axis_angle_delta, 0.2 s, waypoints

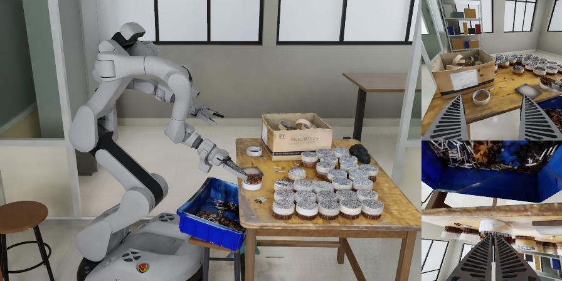R 570 -57 44, 89 -9 -46, 3 99 -12, 3. L 336 269 183, 93 2 -38, 2 -100 -1, 119. Camera 1021 -1732 843, -32 88 -34, 94 34 0

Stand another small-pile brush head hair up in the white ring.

right position: -0.1 -0.1 -0.3; rotation: -0.97 -0.18 0.14 0.2; gripper: 0.3
